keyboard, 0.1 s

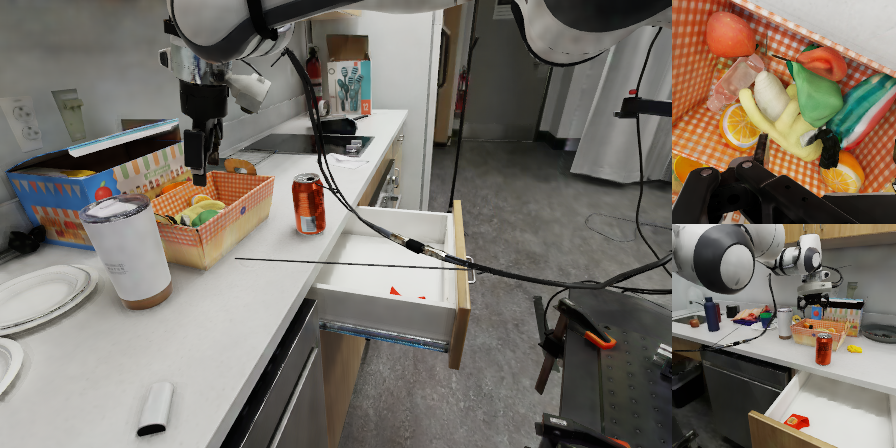R -248 202 598, -21 97 9, 5 10 -99, 88. Camera 546, -2 46 89, 100 4 0

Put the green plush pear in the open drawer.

> a2 f9 w1 i1 q2 x31
